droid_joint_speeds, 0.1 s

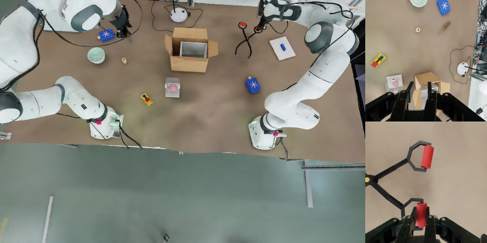R joints -26 39 30 -97 -14 137 -76, 706 -497 100, 11 15 -98, 99 -12 9, 21. L joints -43 -43 -1 -135 10 110 -132, 315 283 464, 34 -8 -94, 94 -4 34, 31. Camera -317 -10 1201, 26 1 -97, 6 -100 1

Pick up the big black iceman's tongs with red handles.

[0.00, -0.23, 0.10, -0.08, 0.06, 0.03, 0.02, 1.00, 0.00, 0.00, 0.00, 0.00, 0.00, 0.00, 0.00, 0.65]
